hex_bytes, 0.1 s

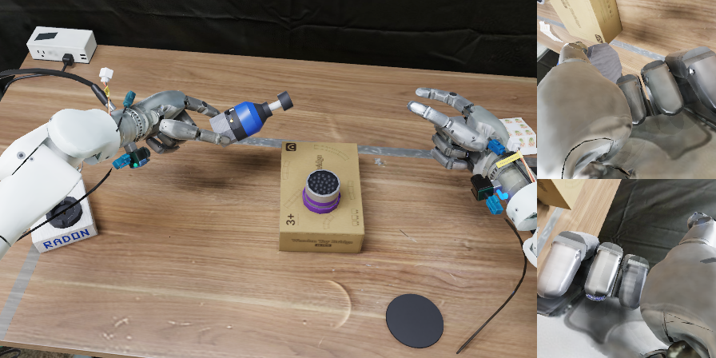R 230 606 600, -92 1 39, -34 -49 -80, 80, tips -52 -123 233, -51 -217 233, -13 -144 130, 6 -146 130, 25 -150 123. L -80 689 618, 78 62 -5, -22 35 91, 48, tips -40 135 237, -41 193 237, -12 143 138, 9 144 134, 28 149 125. Camera 849, 0 80 60, 100 0 0

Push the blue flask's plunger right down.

7488FE8877AD8748432A680080080080080080080080080080080080080080080077970D8448E07427AFFFF800800800800800800800800800800800800800800800
